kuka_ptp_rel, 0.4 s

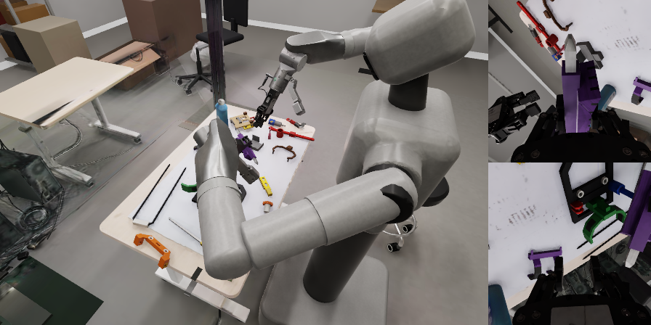R joints 105 67 -107 -112 -9 -31 48, 409 -159 258, 25 45 -86, 13 86 49, 28. L joints -75 40 82 -94 60 -54 -3, 402 -26 240, -5 -76 -64, 58 50 -64, 24. Camera 95 614 844, 32 -65 -69, -90 -44 0

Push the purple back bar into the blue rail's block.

R: GRIP(29.4)
L: PTP_REL {A1 -7.97, A2 -4.76, A3 4.62, A4 6.21, A5 22.56, A6 -6.55, A7 19.90}
L: GRIP(0.0)
